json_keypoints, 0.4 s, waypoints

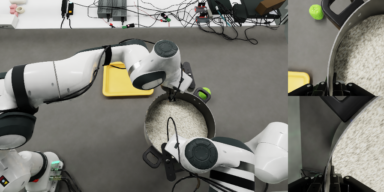R -16 -189 301, 1 -17 -99, 99 12 -1, 9. L 275 -148 300, -2 -20 -98, -100 -8 3, 9. Camera -50 11 1052, 40 -4 -92, -4 -100 2
{"right": {"points": [-17.0, -168.6, 419.1, -30.1, -190.3, 300.9, -1.5, -186.7, 300.6]}, "left": {"points": [277.3, -123.5, 417.3, 261.0, -149.0, 300.3, 289.8, -146.7, 299.4]}}

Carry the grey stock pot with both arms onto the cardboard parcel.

{"right": {"points": [-9.4, -170.2, 421.1, -17.9, -185.1, 301.9, 2.0, -182.9, 301.9]}, "left": {"points": [283.7, -125.7, 421.7, 276.8, -156.3, 305.4, 296.9, -154.1, 305.4]}}
